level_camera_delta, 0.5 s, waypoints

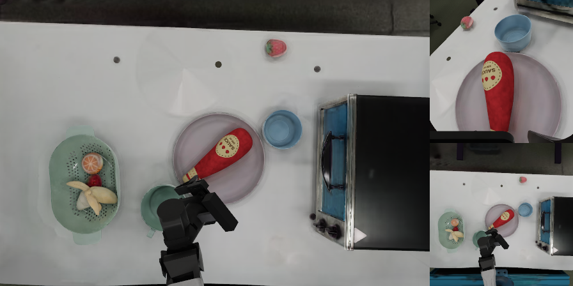R -10 923 -103, 45 66 60, 58 30 -76, 68. Camera 1046, 2 100 2, 100 -2 0

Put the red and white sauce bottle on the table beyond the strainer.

R495517513499502496501
